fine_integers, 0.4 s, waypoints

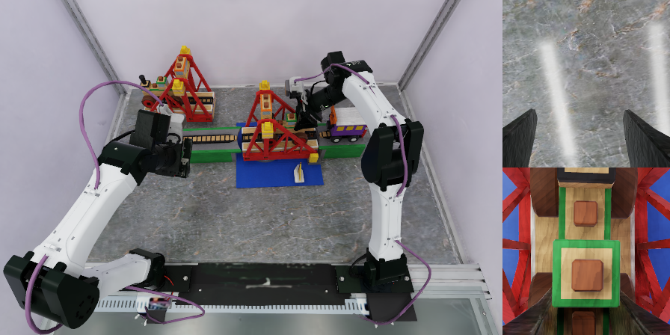R 448 -109 143, -1 76 -65, 100 2 0, 31. L 269 234 181, 56 -10 -82, -18 -98 0, 55. Camera -110 4 850, 49 3 -87, 1 -100 -3
44815,-10947,14328,-16903,-17192,-7830,3124,26863,23381,18079,29375,-2730,9192,5501

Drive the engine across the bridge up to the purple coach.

44753,-12380,14219,-16736,-17280,-7817,1758,26889,23374,18098,29375,-2730,9193,5568
